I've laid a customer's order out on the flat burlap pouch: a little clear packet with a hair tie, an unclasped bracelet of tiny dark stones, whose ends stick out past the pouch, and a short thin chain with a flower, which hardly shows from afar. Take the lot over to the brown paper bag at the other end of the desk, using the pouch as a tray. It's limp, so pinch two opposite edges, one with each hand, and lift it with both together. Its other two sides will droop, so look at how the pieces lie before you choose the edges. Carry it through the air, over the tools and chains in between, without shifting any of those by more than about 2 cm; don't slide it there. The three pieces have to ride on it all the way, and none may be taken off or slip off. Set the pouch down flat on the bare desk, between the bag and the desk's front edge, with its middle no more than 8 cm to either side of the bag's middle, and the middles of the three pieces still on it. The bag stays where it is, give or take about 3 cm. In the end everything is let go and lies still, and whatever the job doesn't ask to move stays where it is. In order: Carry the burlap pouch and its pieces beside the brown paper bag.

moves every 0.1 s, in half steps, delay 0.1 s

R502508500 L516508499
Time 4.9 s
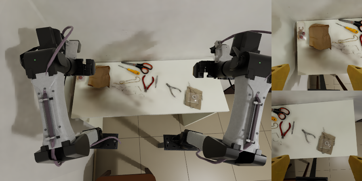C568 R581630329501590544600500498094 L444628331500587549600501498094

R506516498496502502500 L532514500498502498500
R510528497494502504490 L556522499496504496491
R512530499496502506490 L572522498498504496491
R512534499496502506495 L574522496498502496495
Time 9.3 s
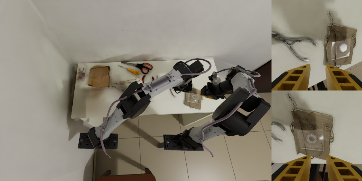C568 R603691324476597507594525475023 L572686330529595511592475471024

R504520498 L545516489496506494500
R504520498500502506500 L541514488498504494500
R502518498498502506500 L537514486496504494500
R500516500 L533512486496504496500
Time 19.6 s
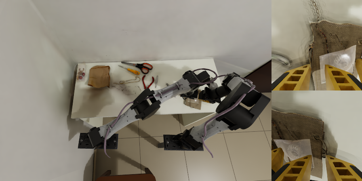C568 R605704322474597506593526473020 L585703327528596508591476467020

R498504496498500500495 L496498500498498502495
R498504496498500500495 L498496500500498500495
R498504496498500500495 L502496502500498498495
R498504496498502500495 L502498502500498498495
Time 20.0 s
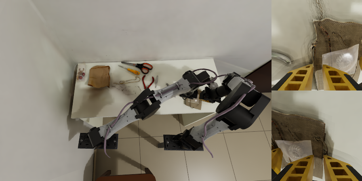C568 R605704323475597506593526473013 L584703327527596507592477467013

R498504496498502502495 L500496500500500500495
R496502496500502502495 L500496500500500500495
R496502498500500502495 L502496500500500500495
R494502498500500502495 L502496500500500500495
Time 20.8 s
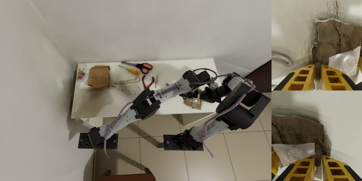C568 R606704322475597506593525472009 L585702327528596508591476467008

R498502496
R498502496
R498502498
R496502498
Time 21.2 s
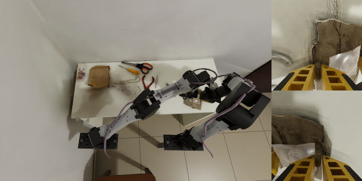C568 R605705322475597506593526472009 L585702327527596508592476467009

hold
hold
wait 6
R500496500500500500505 L498496500500500500505
R502494500 L496494502
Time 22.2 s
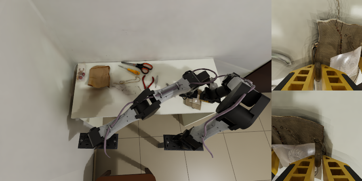C568 R605705322475597506593526472009 L584703327527596508592477467009

R504492500 L496492500
R504490500 L496488500
R502490502 L496488500
R502490502 L496488498
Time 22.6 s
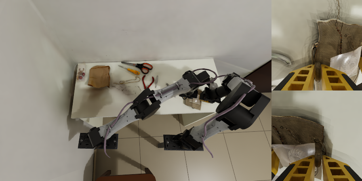C568 R605705322475597506593526472009 L584703327527596508592477467009

R502490502 L498488498
R502490502 L498488498
R502490502 L498488498
R504490504 L498488498
R504494504 L498488498
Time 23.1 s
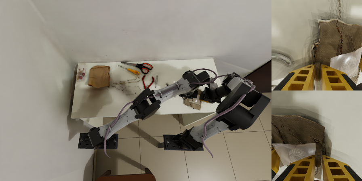C568 R605704322475597505593526472009 L584703327527596508592477467009

R504496506 L498488500
R506496506 L500488500
R506496504 L500490500
R506498504 L502490502
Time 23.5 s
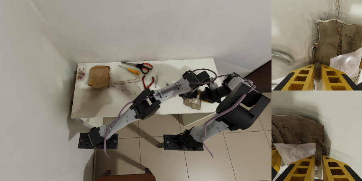C568 R605704322474596505592527472009 L584702326527596507592477467009

R506498504 L502490502
R506498504 L502494500
R504498502 L502496500
R504500502
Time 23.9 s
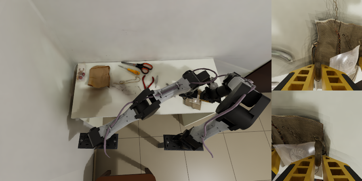C568 R605703322474596506592526472009 L584701326527596507592477467009

hold
hold
hold
hold
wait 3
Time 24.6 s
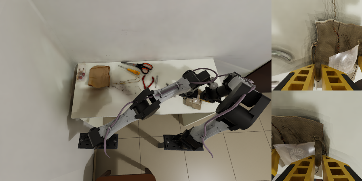C568 R605703322475597505593526472009 L584701327527596508591476467009

hold
R500502500 L500506500
R500506500 L500510500
R500508498 L498512500
R500510498 L498514500
R498508498 L496514498498498502514
R498508496 L494512498
R496508496 L494512498
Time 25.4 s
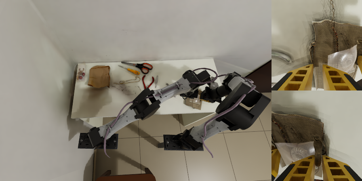C568 R606703322475597506593526472009 L585701327528596508591476467014

R496508496 L494512498498500502493
R496508496 L496512496498500502495
R496508494 L498510498
R496508494 L498506500
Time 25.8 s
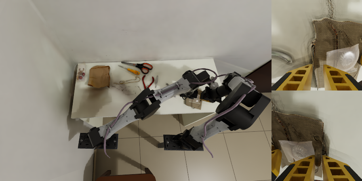C568 R606703323475597506593525473009 L584702327527596507591477467016

R496508494 L498504500
R494508494 L498502500
R494508494
R496506494
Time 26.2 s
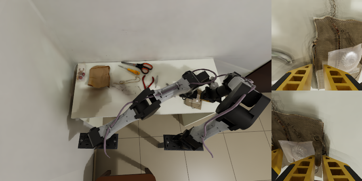C568 R606704323475597506593525473009 L584703326527596507591477467016

R498504496
R498504498
R498504498
L500500500500498500506
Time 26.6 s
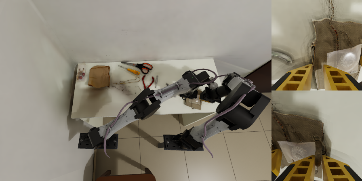C568 R605704322475597506593526473009 L584702326527596507591476467016

L500502500500498500506
hold
hold
hold
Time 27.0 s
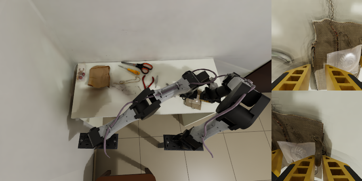C568 R605704322475597505593526472009 L584703326527596507591476467022

hold
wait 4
L500496500500494500500
L500494500500488500500
L500494500500490500500
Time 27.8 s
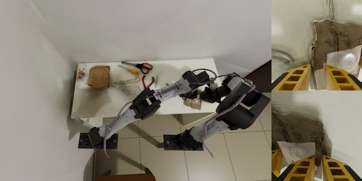C568 R605704322475597505593526472009 L584702326527596507592476469022

L500496500500494500500
L500502500
L500506500
L500506500
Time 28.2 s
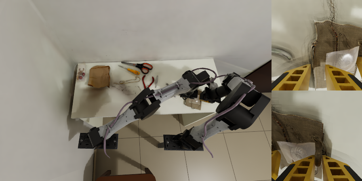C568 R605704322475597505593526472009 L584702326528596507593475472022

L498506502
L498506502
L498506500
L498506500
L498504500
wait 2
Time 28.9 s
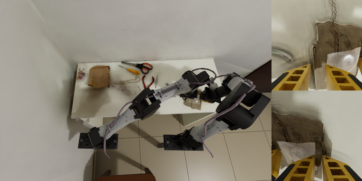C568 R605704322475597505593526472009 L584702327527596508593476472022

hold
L502502500
hold
L504502500500500500495
L504502500500500500495
L502502502500500500495
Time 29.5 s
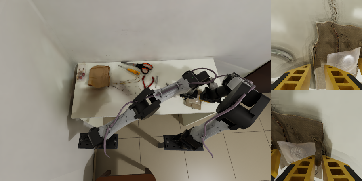C568 R605704322475597505593526472009 L584702327528596508593476472019

L500508500500500502495
L500508500500500502495
L500510500500500502495
L498514500500500502495
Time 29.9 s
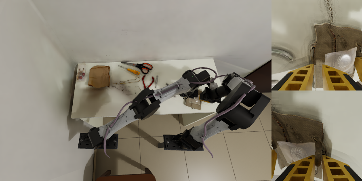C568 R605704322475597505593526472009 L584701327528596509593475472012

L498516498498500502495
L498516498498500502495
L498516498
L498516498
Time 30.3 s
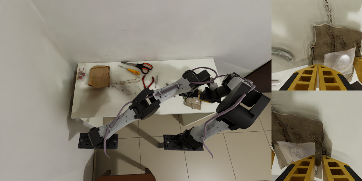C568 R605704322475597505593526472009 L584700327528595509593475472000

L498516498
L498516498
L496516496498500502508
L496512496
L496506496
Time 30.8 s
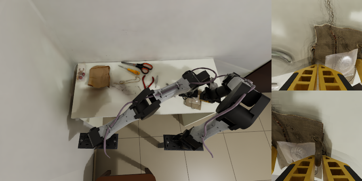C568 R605704322475597505593526472009 L584702327528596509593476472000

L500494500
L500494500
L500494498
L500494498
L500494500
L500494500
L500494500
L500496500
L500496500
L500496498
L500496500
L500496500
L500496500
L500496500
L500496500
L500496500
L500496500
L500496500
L500496500
L500496500
L500496500
L502496500
L502496500
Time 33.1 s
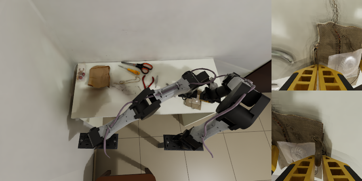C568 R605704322475597505593526472009 L584703327527596509593476473000

L502496502
L502492502500500500514
L502488502500500500508
L506488502502500498516
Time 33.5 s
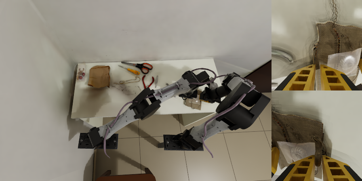C568 R605704322475597505593526472009 L583702327526596508593477473008

L514492501502500496512
L512498501502500498507
L512500501
L510512501
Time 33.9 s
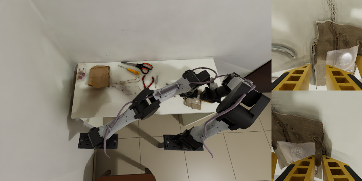C568 R605704322475597505593526472009 L583700327527596508593476473022

L506522500
L506520500
L504522500
L504522498
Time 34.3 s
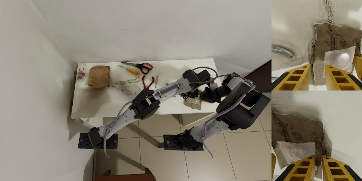C568 R605704322475597505593526472009 L584699327528596509593476473022

L504522498
L504522498
L504520498
L502520498
L502520498
L500518498
L500516498
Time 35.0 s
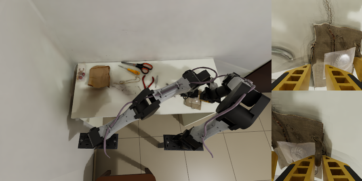C568 R605704322475597505593526472009 L584701327528596509593475473022

L502508498
L502498500
L502496500
L502496500
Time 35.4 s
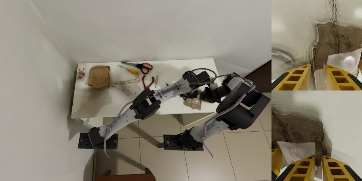C568 R605704322475597505593526472009 L584703327527596508593477473022

L502496500
L502496500
L502496500
L502496502
L500496502
hold
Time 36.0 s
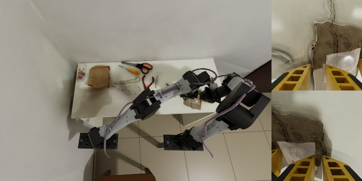C568 R605704322475597505593526472009 L584702327527596508593476472022

hold
hold
R502500498
R504500498
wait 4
